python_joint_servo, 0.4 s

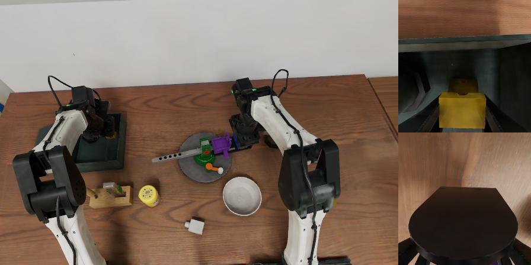R joints 11 123 102 -66 -1 90, 419 -166 93, 3 3 -100, -98 -19 -4, 60. L joints 9 132 103 -43 3 10, 509 320 50, 32 -1 -95, -3 -100 0, 36. Camera 55 -3 819, 48 -3 -88, -6 -100 -1
right.servo_j([0.191, 2.154, 1.787, -1.158, -0.025, 1.567])
right.gripper.move(0.060)
left.servo_j([0.161, 2.298, 1.793, -0.751, 0.059, 0.175])
left.gripper.move(0.036)

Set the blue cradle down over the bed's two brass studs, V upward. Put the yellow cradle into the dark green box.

right.servo_j([0.189, 2.192, 1.786, -1.147, -0.027, 1.564])
right.gripper.move(0.048)
left.gripper.move(0.024)
